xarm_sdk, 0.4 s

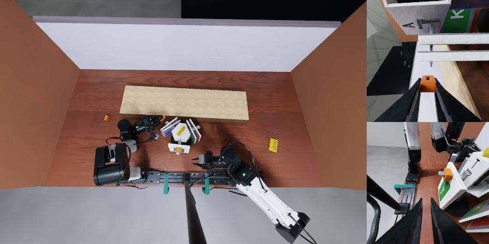R 79 -33 158, 3 93 -37, 100 -1 6, 16. L 301 148 169, 46 -89 -2, 4 5 -100, 21. Camera 23 32 896, 34 -1 -94, 1 -100 1
right.set_servo_cartesian([79.2, -32.8, 157.6, 171.3, -68.1, 97.3])
right.set_gripper_position(135)
left.set_servo_cartesian([300.6, 148.0, 169.1, -91.4, 3.5, -152.8])
left.set_gripper_position(185)

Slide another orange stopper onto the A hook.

right.set_servo_cartesian([79.2, -32.7, 157.7, 171.3, -68.2, 97.3])
right.set_gripper_position(138)
left.set_servo_cartesian([296.4, 143.0, 166.3, -91.6, 2.9, -153.0])
left.set_gripper_position(57)
